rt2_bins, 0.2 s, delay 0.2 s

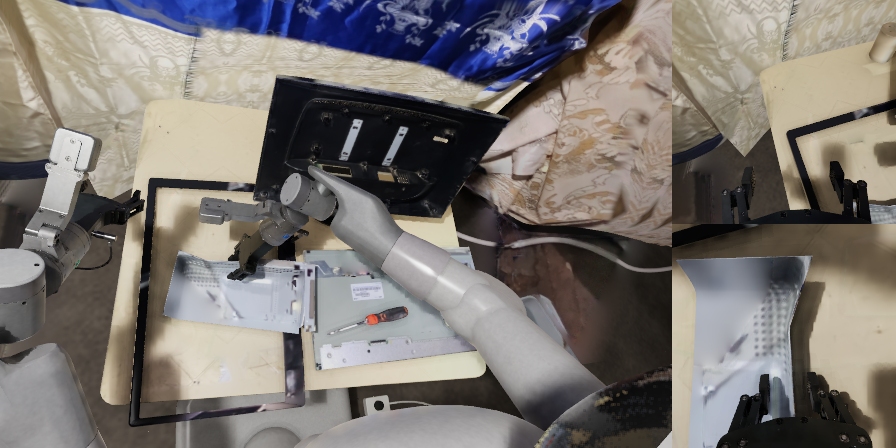R 401 116 38, -19 43 -88, 97 -8 -25, 36. L 466 323 236, 79 -20 -58, -25 -97 -2, 70. Camera 140 197 871, 37 -33 -87, -13 -94 31

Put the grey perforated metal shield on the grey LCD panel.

0 128 128 128 128 129 128 255 128 128 128 128 128 128 0
